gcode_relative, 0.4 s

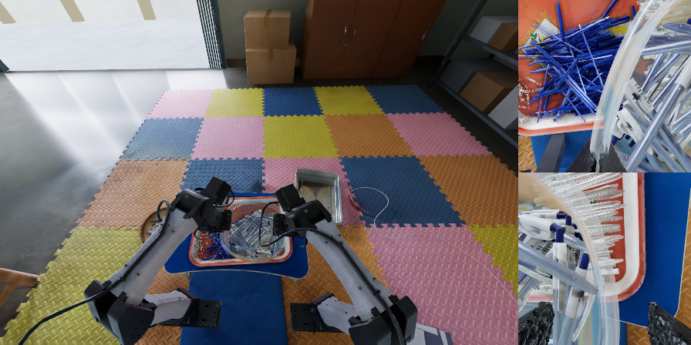R 241 -103 192, 27 14 -95, 0 -99 -15, 62. L 241 118 203, 21 -10 -97, 0 -100 10, 3. Camera -51 -34 862, 63 4 -77, 3 -100 -2

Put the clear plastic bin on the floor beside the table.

T1 G91 G1 X-0.2 Y-0.1 Z-0.4 A0.0 B0.0 C0.0 S61.4
T2 G91 G1 X0.0 Y-0.9 Z0.1 A0.0 B0.0 C0.0 S0.0
